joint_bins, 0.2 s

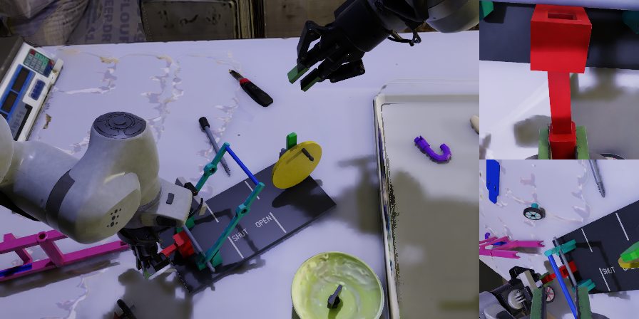R joints -8 26 27 -97 39 120 -10, 621 18 279, -9 70 -71, 6 -70 -71, 23. L joints 56 9 -58 -154 27 148 22, 371 293 51, -12 11 -99, -72 -69 1, 18. Camera -8 13 846, 62 13 -78, 9 -99 -9

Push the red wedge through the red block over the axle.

128 128 128 128 128 128 128 69 128 128 128 128 127 128 129 1
